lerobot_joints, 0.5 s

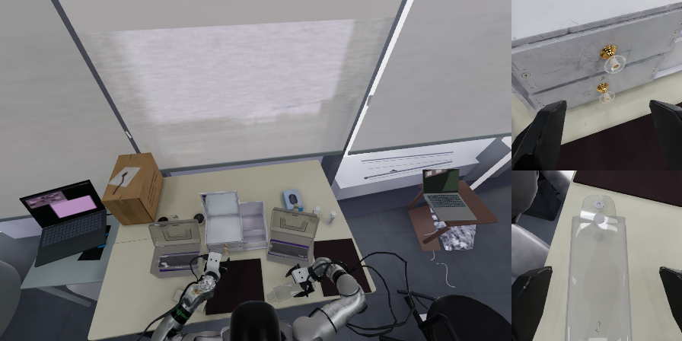R joints -71 -76 110 13 51 -40 58, 199 -153 53, -19 70 -68, 96 27 1, 76. L joints -17 61 -20 -33 -73 36 31, 320 132 89, 83 -26 -49, -31 -95 -1, 58. Camera -46 6 1071, 65 -4 -76, -7 -100 0
{"right_j1.pos": -71.1, "right_j2.pos": -76.3, "right_j3.pos": 109.7, "right_j4.pos": 13.0, "right_j5.pos": 50.5, "right_j6.pos": -40.1, "right_j7.pos": 57.7, "right_grip.pos": 95, "left_j1.pos": -16.8, "left_j2.pos": 60.9, "left_j3.pos": -19.5, "left_j4.pos": -32.5, "left_j5.pos": -72.7, "left_j6.pos": 36.4, "left_j7.pos": 31.1, "left_grip.pos": 73}

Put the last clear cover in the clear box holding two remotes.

{"right_j1.pos": -64.8, "right_j2.pos": -68.4, "right_j3.pos": 110.2, "right_j4.pos": 19.5, "right_j5.pos": 46.8, "right_j6.pos": -42.5, "right_j7.pos": 51.3, "right_grip.pos": 83, "left_j1.pos": -5.2, "left_j2.pos": 80.6, "left_j3.pos": -8.2, "left_j4.pos": -41.6, "left_j5.pos": -80.0, "left_j6.pos": 37.2, "left_j7.pos": 12.5, "left_grip.pos": 74}
